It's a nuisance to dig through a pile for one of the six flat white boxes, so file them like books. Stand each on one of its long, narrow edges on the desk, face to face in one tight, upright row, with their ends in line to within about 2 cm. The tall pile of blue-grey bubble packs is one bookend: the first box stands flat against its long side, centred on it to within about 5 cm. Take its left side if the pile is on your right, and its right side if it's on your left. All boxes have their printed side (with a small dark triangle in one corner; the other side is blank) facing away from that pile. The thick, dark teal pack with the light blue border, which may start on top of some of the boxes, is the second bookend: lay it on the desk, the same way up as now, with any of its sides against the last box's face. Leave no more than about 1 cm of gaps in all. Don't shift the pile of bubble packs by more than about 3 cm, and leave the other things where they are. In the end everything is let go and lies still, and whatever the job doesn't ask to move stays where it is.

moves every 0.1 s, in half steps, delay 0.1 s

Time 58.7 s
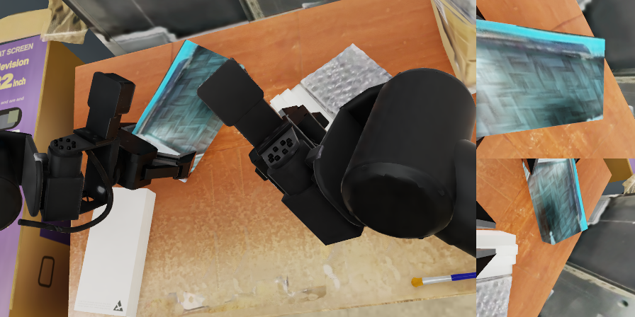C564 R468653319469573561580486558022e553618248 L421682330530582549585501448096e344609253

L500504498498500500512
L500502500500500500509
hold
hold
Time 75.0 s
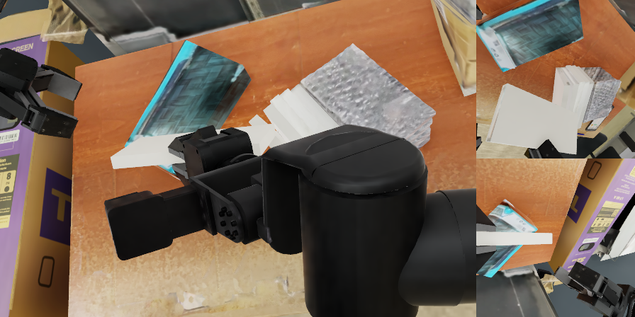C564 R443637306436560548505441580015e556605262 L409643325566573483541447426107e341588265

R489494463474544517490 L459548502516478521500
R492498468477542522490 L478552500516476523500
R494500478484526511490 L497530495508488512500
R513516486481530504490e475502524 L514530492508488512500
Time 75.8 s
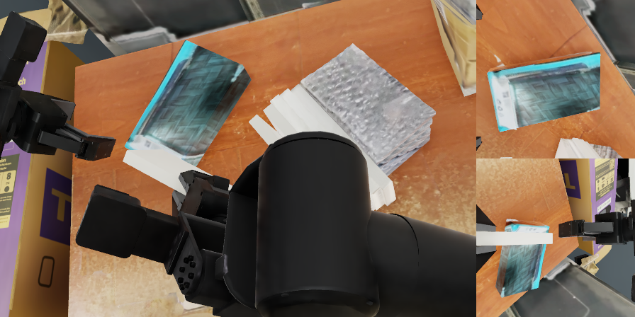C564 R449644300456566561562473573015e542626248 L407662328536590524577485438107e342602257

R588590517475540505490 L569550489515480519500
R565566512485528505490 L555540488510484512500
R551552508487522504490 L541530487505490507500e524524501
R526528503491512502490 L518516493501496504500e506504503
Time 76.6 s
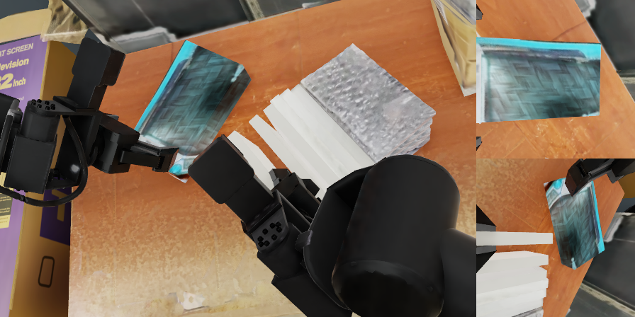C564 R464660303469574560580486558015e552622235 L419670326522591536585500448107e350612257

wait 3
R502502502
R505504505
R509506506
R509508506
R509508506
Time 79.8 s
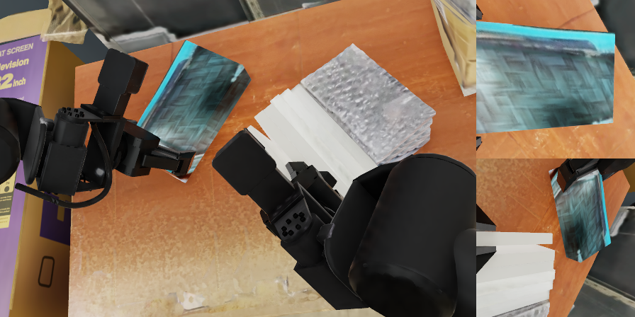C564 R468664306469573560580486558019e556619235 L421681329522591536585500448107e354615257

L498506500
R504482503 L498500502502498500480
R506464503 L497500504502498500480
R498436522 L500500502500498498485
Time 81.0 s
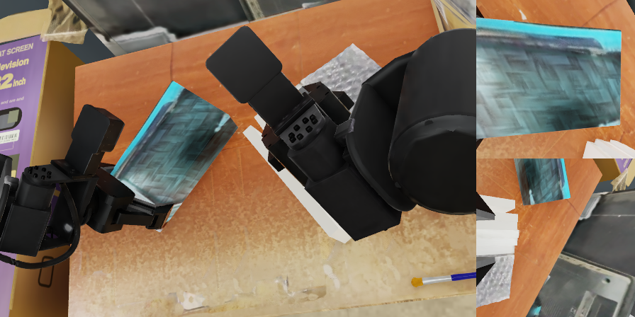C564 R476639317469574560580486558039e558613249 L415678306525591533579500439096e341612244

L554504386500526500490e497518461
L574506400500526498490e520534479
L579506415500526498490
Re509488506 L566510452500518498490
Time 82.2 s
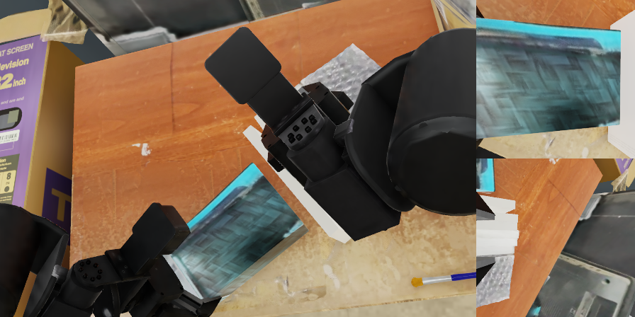C564 R476639317469574560580486558039e560610250 L434681280533591526561500421096e346619239

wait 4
L511502508
L523506517500502500490
L525508517
L520508514498504500490
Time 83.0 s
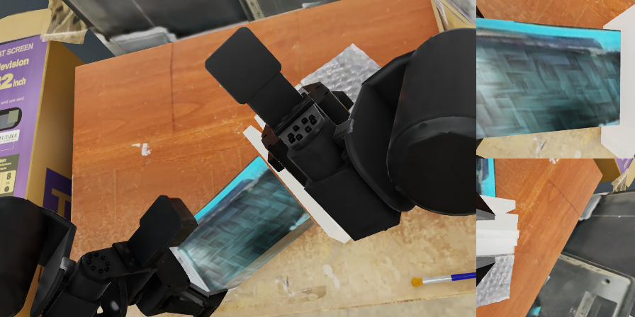C564 R476639317469574560580486558039e560610250 L437682283534591526561500421096e348620241

L517506509e512498523
L513506509
L507504503
L504502501
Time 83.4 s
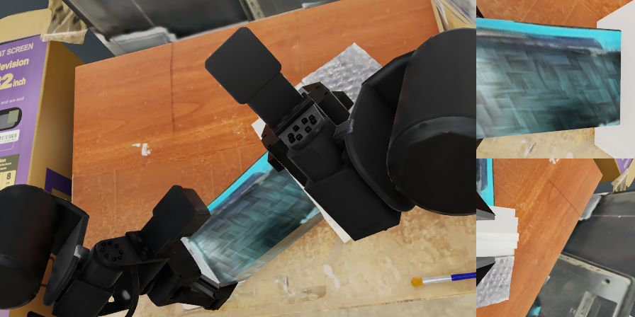C564 R476639317469574560580486558039e560610250 L439683285534591525560500420096e350621244

hold
hold
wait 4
L500502498500500500514
L500502498500500500511
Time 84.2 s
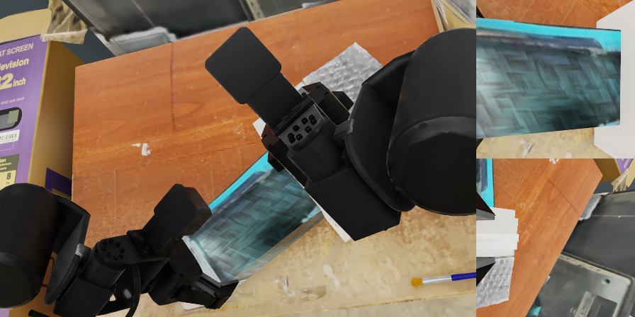C564 R476639317469574560580486558040e560610250 L440683285534591525560500420097e350621245

L500502498500500500509
hold
hold
hold
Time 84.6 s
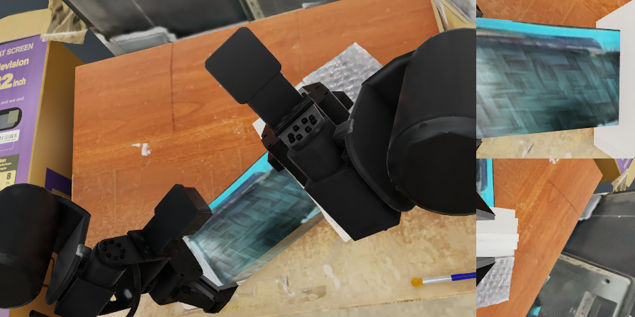C564 R476639317469574560580486558040e560610250 L440683285534591525560500420107e351621245

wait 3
L500482498
L500462498
L499444504
L497434507e492476529
L485432501e477464526
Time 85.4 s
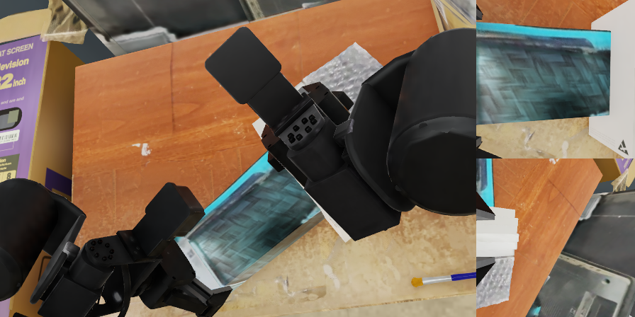C564 R476639317469574560580486558040e560610250 L440675283534591524560499420107e350620246

L471434492
L470448486
L473458491
L484478497
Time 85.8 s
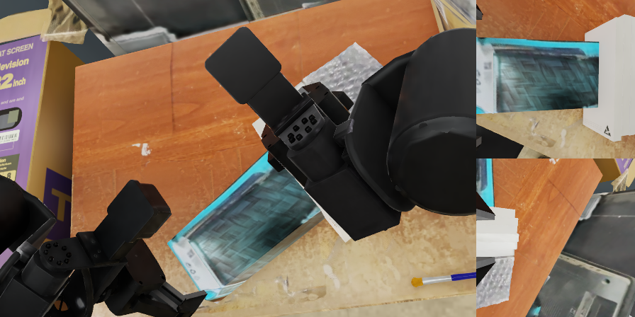C564 R476639317469574560580486558040e560610250 L435664280534591524559499420107e345614248

L495490505e493486507
L499496506e497490507
L497498504
hold
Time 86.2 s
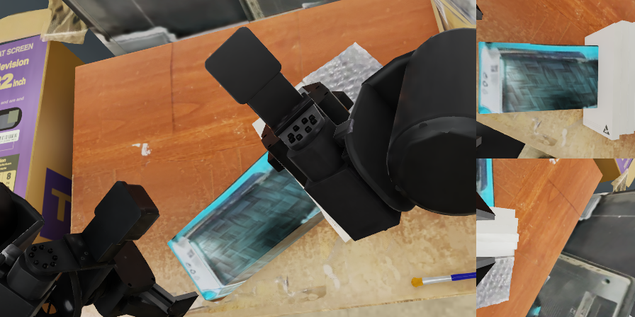C564 R476639317469574560580486558040e560610250 L434662280534591525560499420107e343612248

hold
hold
hold
hold
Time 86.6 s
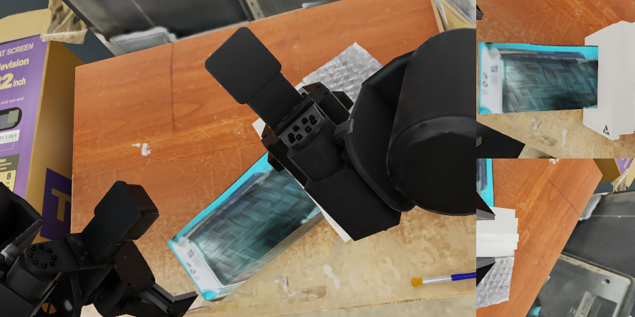C564 R476639317469574560580486558040e560610250 L434662280534591525560500420107e343611248

hold
hold
hold
hold
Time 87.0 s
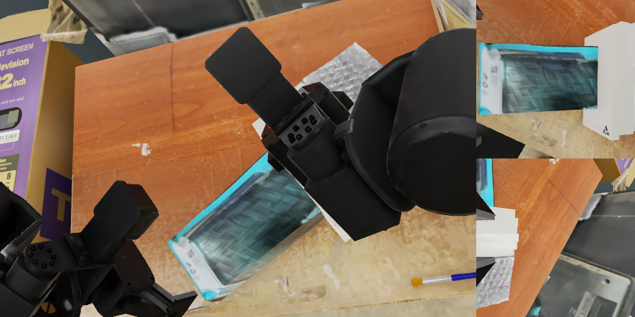C564 R476639317469574560580486558040e560610250 L434662281534591525560500420107e343611248

hold
hold
hold
hold
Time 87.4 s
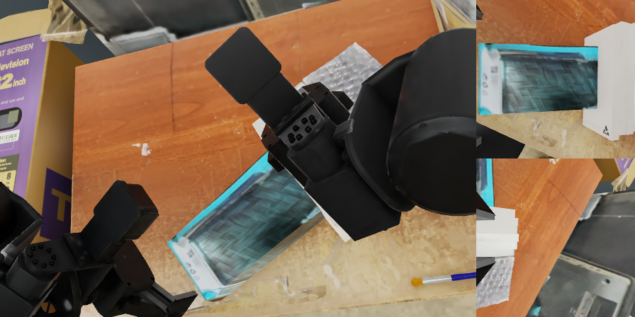C564 R476639317469574560580486558040e560610250 L434662281534591525560500420107e343611248

done
